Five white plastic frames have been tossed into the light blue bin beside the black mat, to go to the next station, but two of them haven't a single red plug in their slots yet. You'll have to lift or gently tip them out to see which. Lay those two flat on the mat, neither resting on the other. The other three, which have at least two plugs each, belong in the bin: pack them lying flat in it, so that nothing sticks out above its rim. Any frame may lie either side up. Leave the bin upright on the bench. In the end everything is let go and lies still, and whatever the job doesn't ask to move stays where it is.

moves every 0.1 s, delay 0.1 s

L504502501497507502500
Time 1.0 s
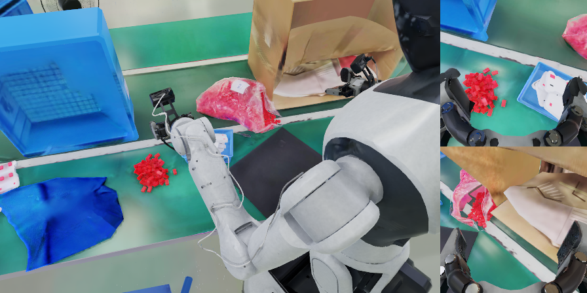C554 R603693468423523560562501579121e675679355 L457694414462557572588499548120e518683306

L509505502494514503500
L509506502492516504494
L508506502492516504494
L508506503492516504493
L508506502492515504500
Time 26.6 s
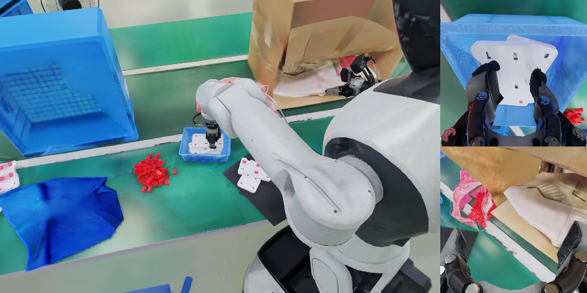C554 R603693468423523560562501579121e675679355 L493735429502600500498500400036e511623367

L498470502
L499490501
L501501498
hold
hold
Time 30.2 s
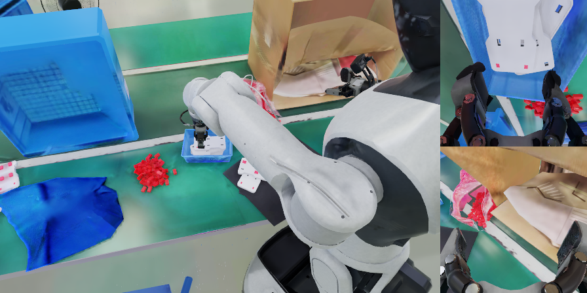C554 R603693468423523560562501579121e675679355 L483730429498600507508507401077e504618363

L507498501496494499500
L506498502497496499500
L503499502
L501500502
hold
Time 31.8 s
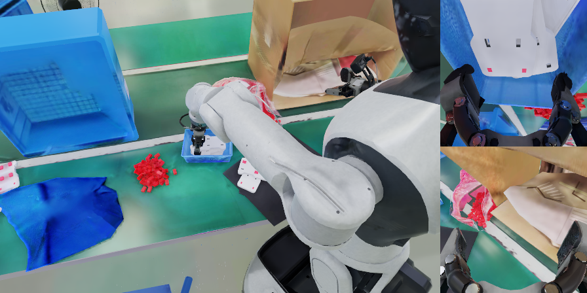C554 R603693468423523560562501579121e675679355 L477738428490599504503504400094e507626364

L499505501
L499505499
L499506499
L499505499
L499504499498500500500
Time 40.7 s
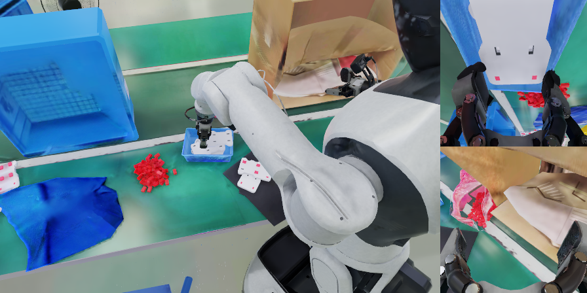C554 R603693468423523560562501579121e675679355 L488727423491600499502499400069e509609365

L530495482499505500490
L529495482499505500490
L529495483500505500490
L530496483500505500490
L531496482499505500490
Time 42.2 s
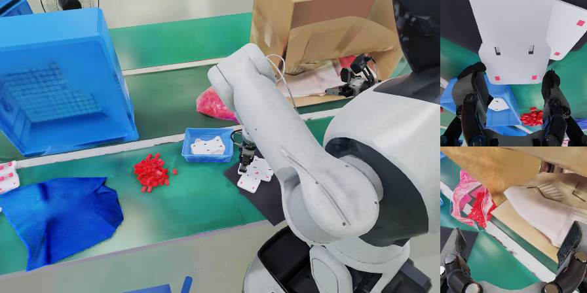C554 R603693468423523560562501579121e675679355 L523735405491600501480499402069e512603366

L499511499
L499508499
L500505500500500500514e494508498
L500503499500500500509e493506497
L501501499500500500506
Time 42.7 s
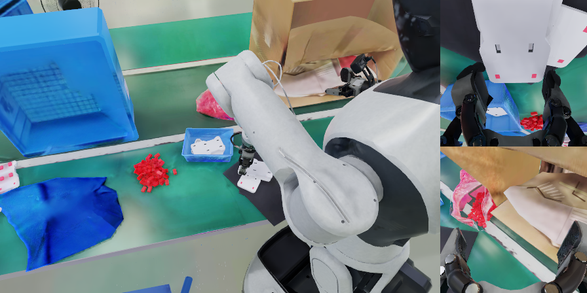C554 R603693468423523560562501579121e675679355 L522738405490600501481499402077e510605366

hold
L500482499
L500463499
L499472502
L500491501e494496496
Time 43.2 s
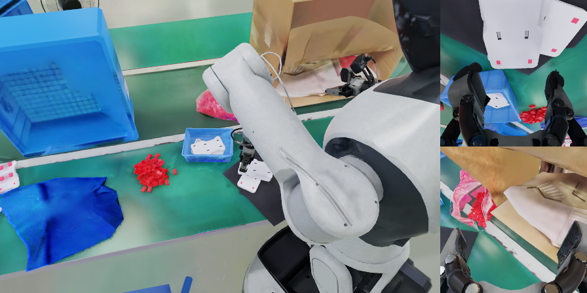C554 R603693468423523560562501579121e675679355 L522729405490599501480499402077e509601364

L500500498e495503498
L501501498
hold
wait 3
L488498507500494499500
L476496515500489498500
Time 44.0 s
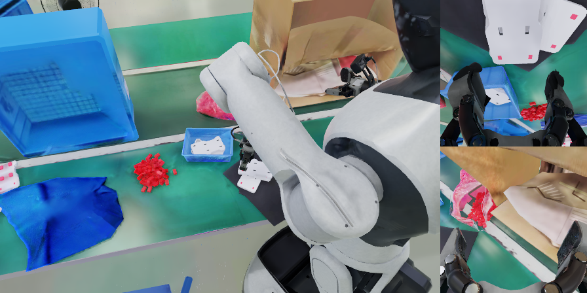C554 R603693468423523560562501579121e675679355 L522729405491600500483498402077e507601363

L467494521501486498500
L468494520501486498500
L468496519501486498500
L469497519502486498500e488512494
L469498519502486499500e489515495
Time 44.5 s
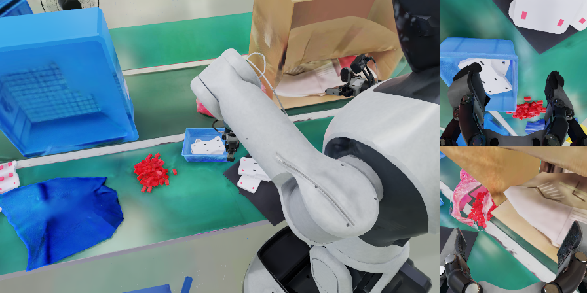C554 R603693468423523560562501579121e675679355 L503727415495600500510500400077e503605360

L470499519501486498500
L472501518501487498500
L476502516501489498500
L481502512501491499500
L489501507501495500500
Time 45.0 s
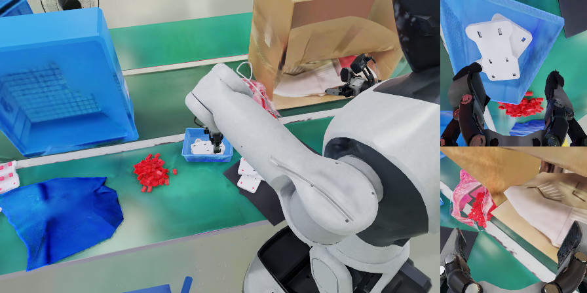C554 R603693468423523560562501579121e675679355 L492727422498600500528501404077e501611360

L491501505500496500500
L491501506500496499500
L490501507500496499500
L492501505500496499500
L494501505501497500500
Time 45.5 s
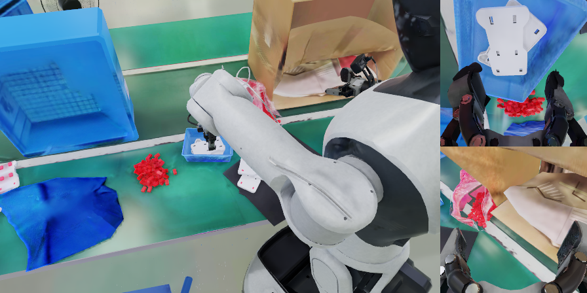C554 R603693468423523560562501579121e675679355 L487727424500600500534500406077e501615360

L494500504501497500500e506502504
L494500504500497499500e507502505
L491500505500498500500
L495500503
hold
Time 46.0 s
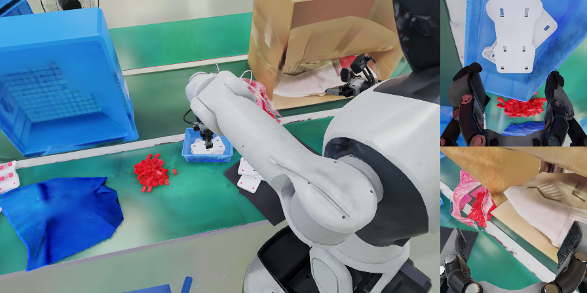C554 R603693468423523560562501579121e675679355 L484728425500600501538501407077e503617362

hold
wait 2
L500511501500500502500
L499523502501501503500
L501530500
L500530499
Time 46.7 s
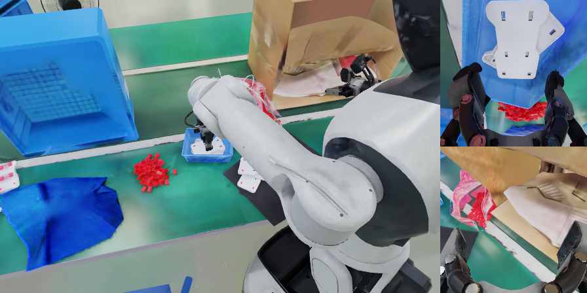C554 R603693468423523560562501579121e675679355 L484735426498600502537502407077e504622363

L500524500
L500518500
L499511500
L499508500
L500504500500500501467
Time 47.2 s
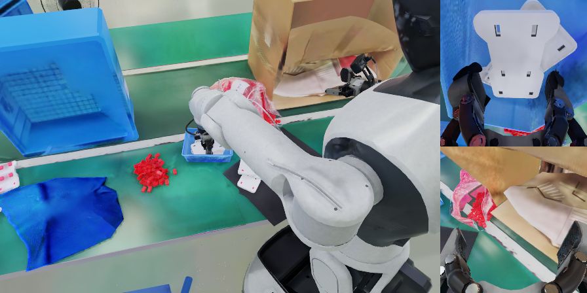C554 R603693468423523560562501579121e675679355 L484743426498600502537503407073e507631363

L501503499500500500467
L501501499500500500477
L501501499500500500477
L501495499499500500477
L501488499
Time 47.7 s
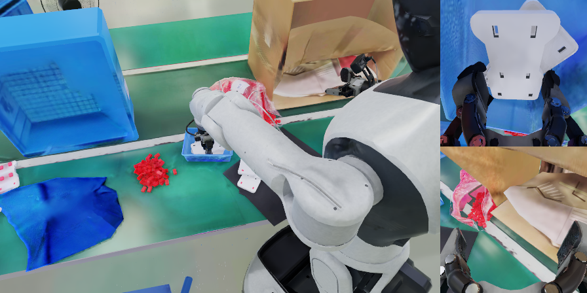C554 R603693468423523560562501579121e675679355 L485742426498600501537502407068e506628363

L500478501
L499472501
L499469502
L499468502
L499480501e499479500
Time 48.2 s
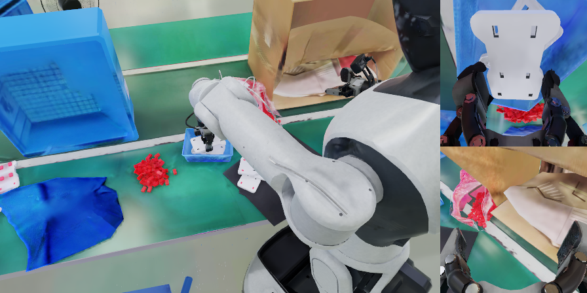C554 R603693468423523560562501579121e675679355 L485730426498600501537502407068e504620363

L499493501e502491501
hold
hold
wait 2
L514498501
L527497501501499500490
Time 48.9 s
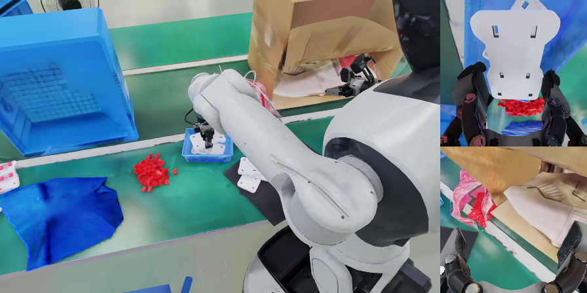C554 R603693468423523560562501579121e675679355 L487728426497600502538503408068e505614363

L536496500
L535495499499499500490
L535495500
L534496501500499500490
L534496500
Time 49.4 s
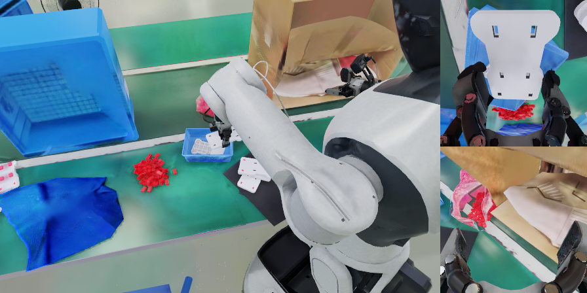C554 R603693468423523560562501579121e675679355 L505727426497600501541502409068e509610365

L534496500
L534498500500499500490e504500502
L533500500e503503502
L536504500
L534506500500499500490
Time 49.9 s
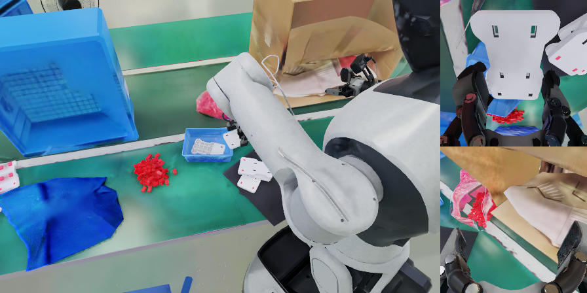C554 R603693468423523560562501579121e675679355 L519726426497600502542503410068e512610367

L534508499
L533510499500499500490e505515504
L533512499e504520503
L534514499499499498490
L532514500500499499490
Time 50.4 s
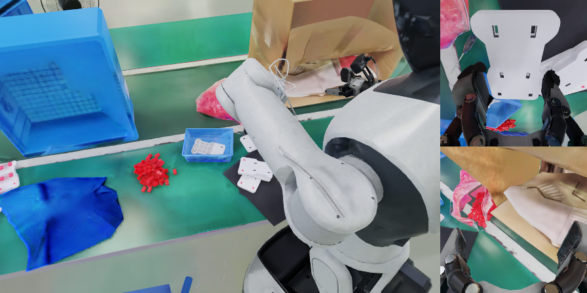C554 R603693468423523560562501579121e675679355 L537732426497600501545503411068e517617370

L532514500500498500490
L532513499e510525502
L532513500500499500490e508528500
L534514500500498498490
L533514500500498499490
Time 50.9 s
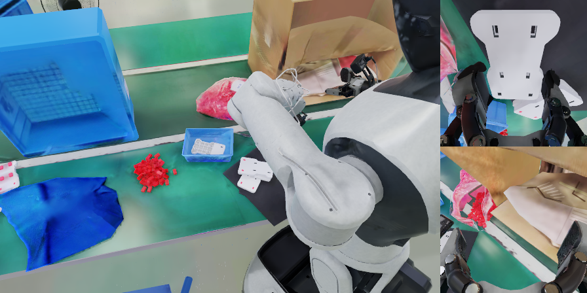C554 R603693468423523560562501579121e675679355 L551739426496600501547503412068e523626371

L519508500
L507509499e500518496
L499511501e496521494
L502511498
L501507499
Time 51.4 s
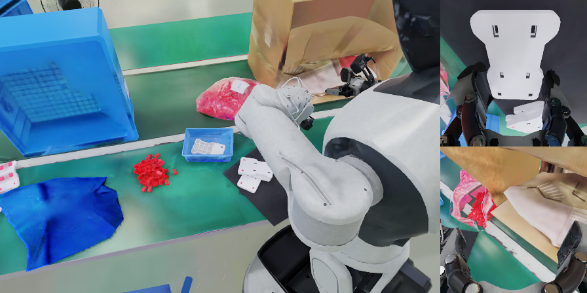C554 R603693468423523560562501579121e675679355 L556744426496600501548503412068e526635371

L499504501500500500514
L500502500500500500509e497510496
L500500500500500500506e495510496
L502500499
L501482500
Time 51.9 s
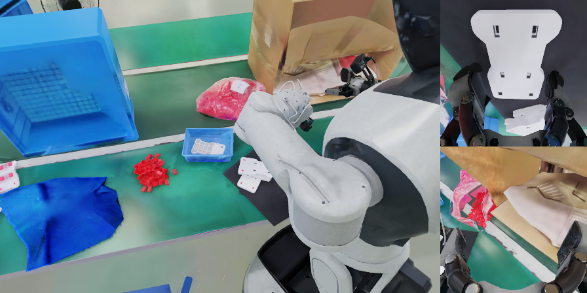C554 R603693468423523560562501579121e675679355 L556744426497600501548502412077e524636370

L499463500
L499472503
L499490502e493502497
Le496508497
L502500499
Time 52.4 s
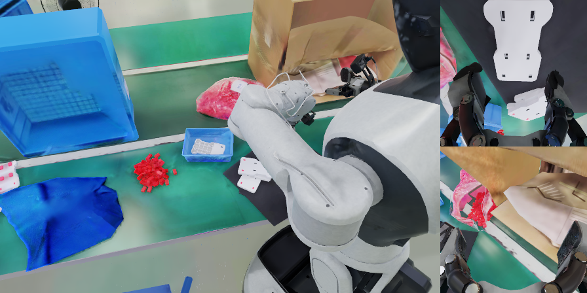C554 R603693468423523560562501579121e675679355 L556736426496600501548503412077e521633370

hold
hold
hold
hold
hold
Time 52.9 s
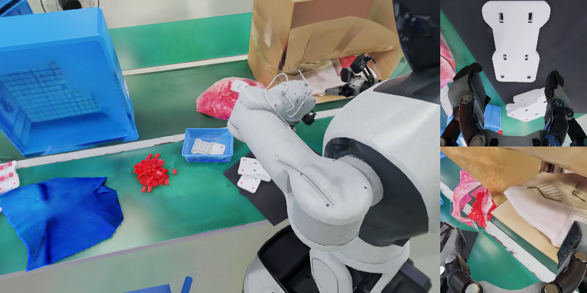C554 R603693468423523560562501579121e675679355 L556736426497600501548503412077e519632369

L487496500500505500500
L474493500500510500500
L465491502500510501500
L466491501499510501500
L467491501500510500500e479494490
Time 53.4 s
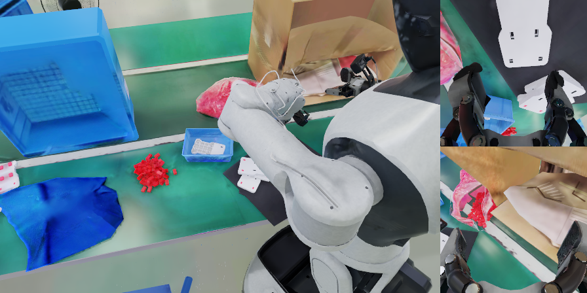C554 R603693468423523560562501579121e675679355 L545733426497600500534501406077e513629367

L467491501500510500500e479495489
L470491500500510499500
L470491501500510500500
L467493500499510500500
L467494500500510500500
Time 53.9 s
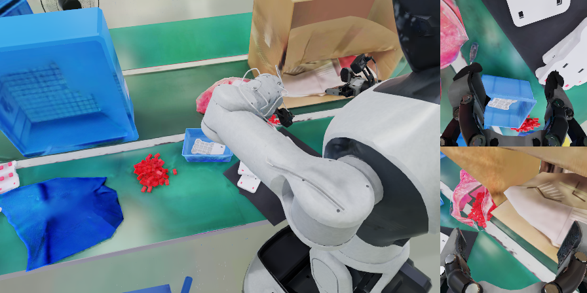C554 R603693468423523560562501579121e675679355 L529729426497600500514501401077e504626362

L465495501500510501500
L467496500499510500500
L467498500500509500500
L465499501500509500500e495488497
L466500500499510500500e499486500
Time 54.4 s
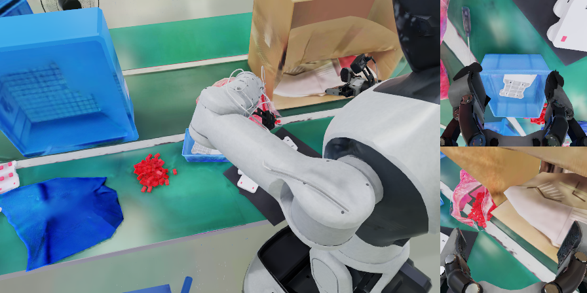C554 R603693468423523560562501579121e675679355 L514728427499600501494501400077e499623358

L462499501499510502500
L467500500500509501500
L472501500500507501500
L478500500500505500500e506488506
L487500501e509486508
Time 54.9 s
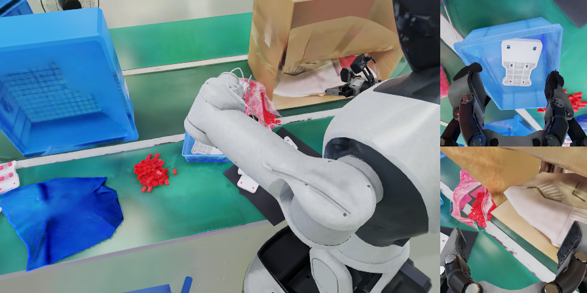C554 R603693468423523560562501579121e675679355 L500728427499600501478500402077e499619358

L485498501500503502500
L488499501500504501500
L489500501500503501500
L491500501500503500500e508494506
L492500501500503500500e509493507
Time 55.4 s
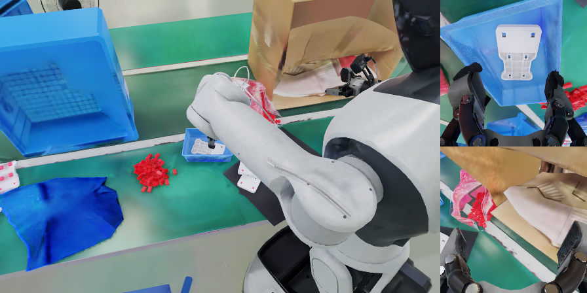C554 R603693468423523560562501579121e675679355 L496728427499600500473500404077e501617360

L488498501500503502500
L490499501
L493499501500502500500
L496500501
Le505497504
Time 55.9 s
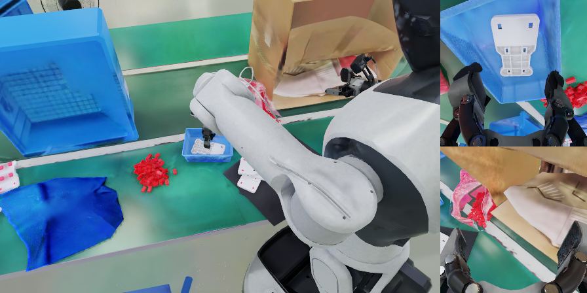C554 R603693468423523560562501579121e675679355 L492728427498600500470500405077e503615362

Le505497503
hold
hold
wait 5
L502513500500499501500
L504527500500497501500
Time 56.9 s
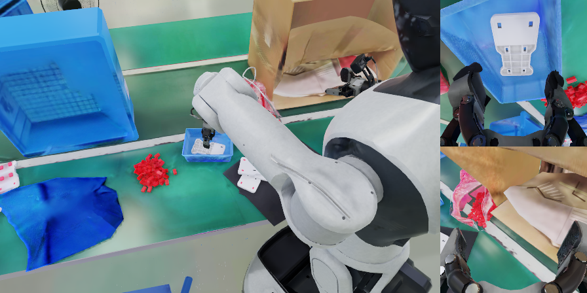C554 R603693468423523560562501579121e675679355 L492731428496600501471500404077e505619363

L505536498
L503536498
L501527498
L501520498
L499512500
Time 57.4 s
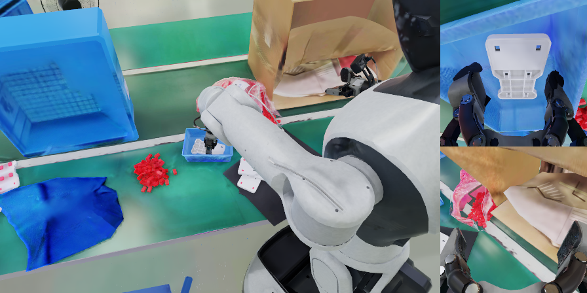C554 R603693468423523560562501579121e675679355 L493743427497600500472499404077e508628364

L500508499
L499505498500500501468
L499503497500500501468
L500502497500500500478
L500502497499500499478
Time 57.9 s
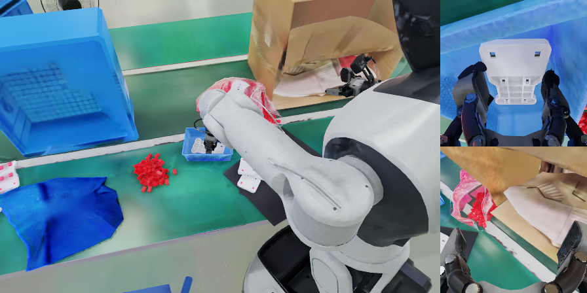C554 R603693468423523560562501579121e675679355 L492745427496600501472500404067e508629364

L500495497499500500478e501491503
L501489497e499483503
L499477498
L500469499
L499464500
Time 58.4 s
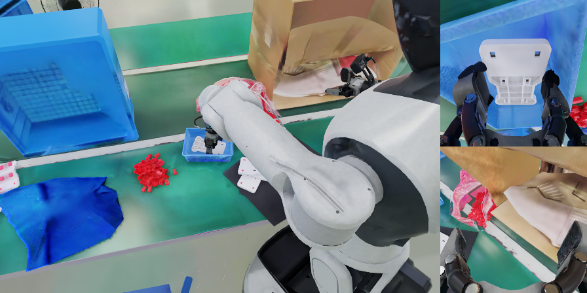C554 R603693468423523560562501579121e675679355 L493736426496600500472499404067e507621364

L500464501
L499478500
L500492500
L501500498
hold
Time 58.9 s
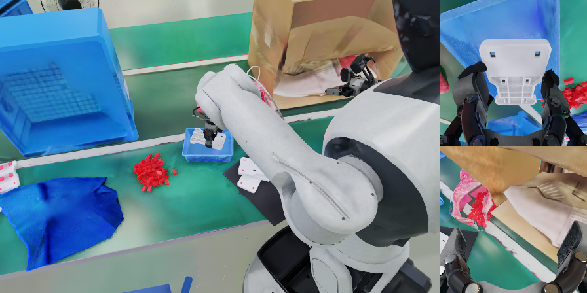C554 R603693468423523560562501579121e675679355 L493728427496600500472499404067e505612363

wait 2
L511497490500496500490
L522493482500492500490
L530491478499491499490
L529491478500491499490
L528491477500491499490
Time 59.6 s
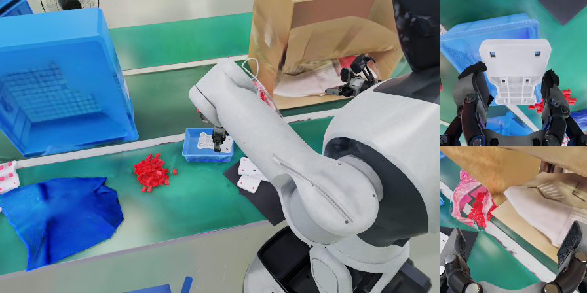C554 R603693468423523560562501579121e675679355 L502725419496600500486499401067e502606360

L528491477500491499490e502479497
L529491478500491500490e504480498
L526491477499492501490
L528491478499492500490
L527491479500491500490
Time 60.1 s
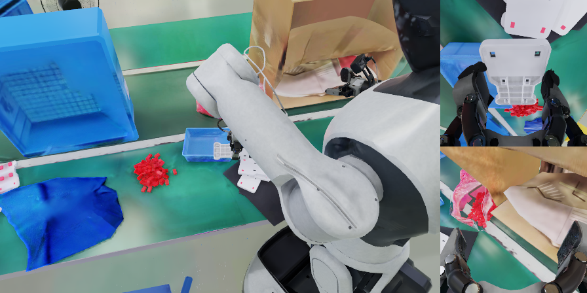C554 R603693468423523560562501579121e675679355 L517720406496600499507499400067e502596358

L528491478500491500490
L528491477500492500490
L527491478500492500490e497494495
L528491478500491500490e495497495
L529494479500491499490
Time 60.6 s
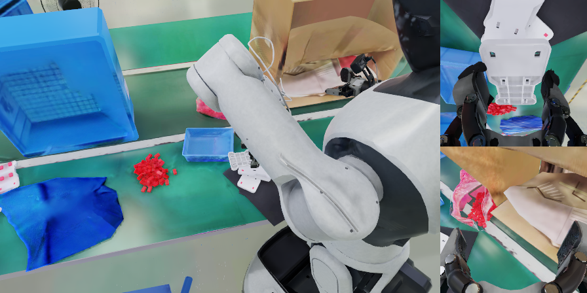C554 R603693468423523560562501579121e675679355 L530716395496600498524499403067e503592357

L528496479500491499490
L524502480500491500490
L523507481499492500490
L521514482499491499490
L520519484500491499490e499523508
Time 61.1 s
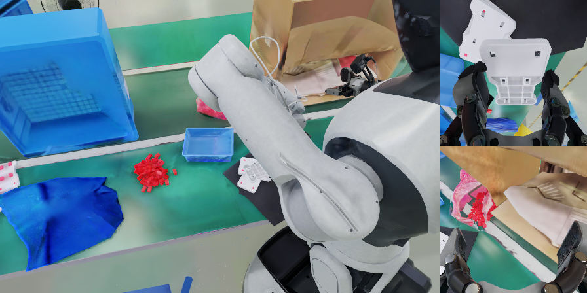C554 R603693468423523560562501579121e675679355 L541719386497600498542500409067e504597359

L518525484499491500490
L518529485499491499490
L516532487499491499490
L515533486499490500490
L515533487499490500490
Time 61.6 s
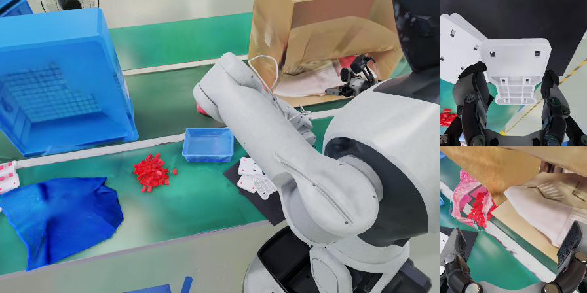C554 R603693468423523560562501579121e675679355 L548732380497600497556499417067e505608362

L515532487499491499490e501538503
L509520492500495500490e499526499
L504513495
L501512501
L500511500
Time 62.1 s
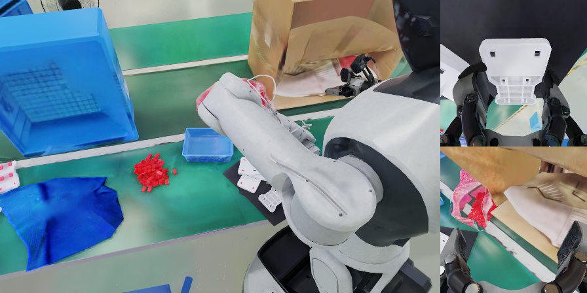C554 R603693468423523560562501579121e675679355 L552743376498600497562499422067e506620364

L500508500
L500505500500500500514
L500503500500500500510
L500502500500500500508
L500501500
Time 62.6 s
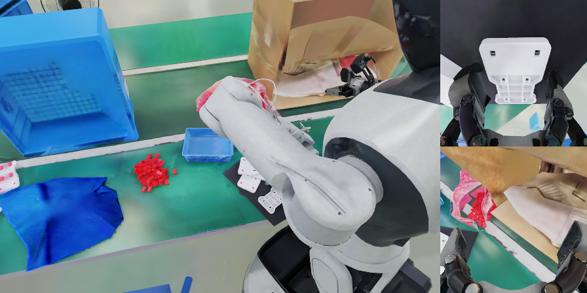C554 R603693468423523560562501579121e675679355 L552744376498600497563499422076e506620364

L500482500
L500464500
L500473503
L500491502
Le496503497
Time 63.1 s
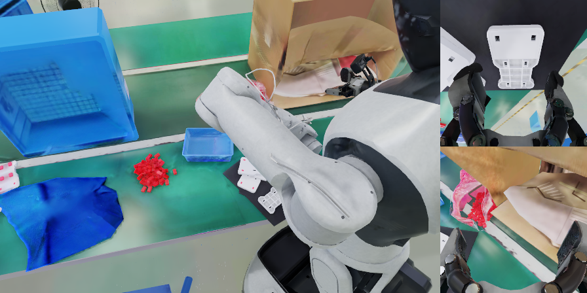C554 R603693468423523560562501579121e675679355 L552735376498600497562499422076e504615363

Le496503497
hold
hold
hold
L493498509500508500500
L485496517501516501500
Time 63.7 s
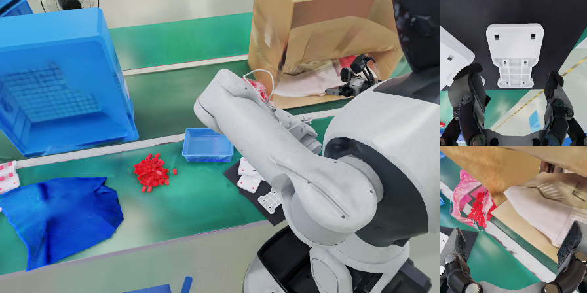C554 R603693468423523560562501579121e675679355 L552735377498600496558498419076e504614363

L479495523502518502500
L479495522501519502500
L479495523502518503500
L479495522502518503500
L480494521501519502500e498492497
